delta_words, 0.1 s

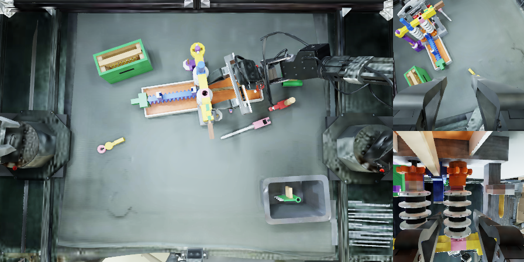R 17 608 131, -93 23 -28, 28 0 -96, 45. L -315 397 21, 68 73 -1, -30 27 -92, 32. Camera 717, 0 100 7, 100 0 0

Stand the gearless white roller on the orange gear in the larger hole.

R right 27 up 6 away 7 tipaway 0 close 1 L right 0 open 1
